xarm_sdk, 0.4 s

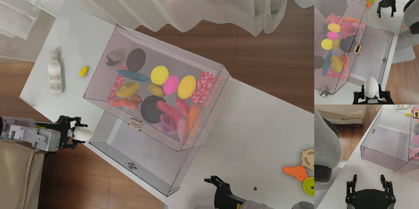R 129 -69 122, 4 78 -63, 100 -5 1, 68. L 277 281 244, -3 -34 -94, -99 10 0, 38. Camera 300 -198 847, 10 38 -92, 5 -93 -37
right.set_servo_cartesian([128.7, -69.1, 122.0, 179.3, -50.9, 87.7])
right.set_gripper_position(838)
left.set_servo_cartesian([277.3, 280.9, 243.5, -179.8, -20.1, -95.8])
left.set_gripper_position(466)

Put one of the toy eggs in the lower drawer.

right.set_servo_cartesian([128.6, -69.2, 122.0, 179.3, -50.9, 87.8])
right.set_gripper_position(850)
left.set_servo_cartesian([267.9, 236.1, 150.3, -181.9, -21.0, -92.4])
left.set_gripper_position(0)
